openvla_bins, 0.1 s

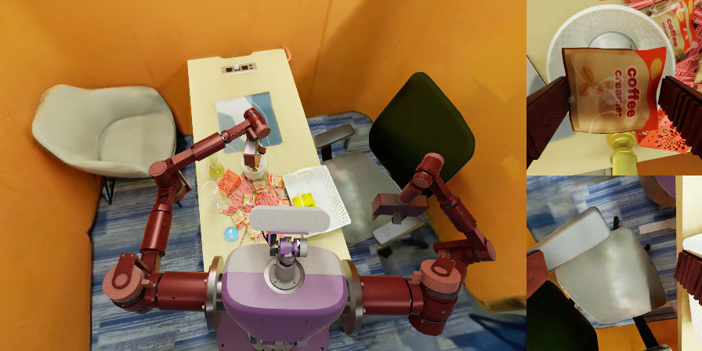R 471 159 1117, 3 49 87, -100 -3 5, 92. L -44 -72 1290, 0 47 88, -13 87 -47, 63. Camera 1225, 0 -47 -88

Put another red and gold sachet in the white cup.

128 128 128 128 128 128 255 128 132 135 128 128 128 144
